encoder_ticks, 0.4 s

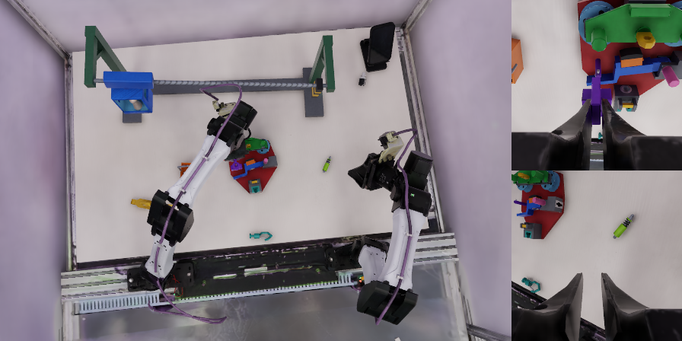R joints -25 60 50 -50 -44 -12, 240 -289 184, 62 49 -61, 18 -85 -49, 20. L joints -37 124 113 -72 -5 -41, 332 46 111, 13 0 -99, 8 -100 1, 8. Camera 40 21 1391, 19 -3 -98, -10 -99 1
1761,2729,2621,1481,1543,1916,20,1632,3456,3329,1227,1991,1579,8

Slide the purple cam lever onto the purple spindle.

1761,2729,2621,1481,1543,1916,20,1629,3458,3308,1270,1976,1589,0
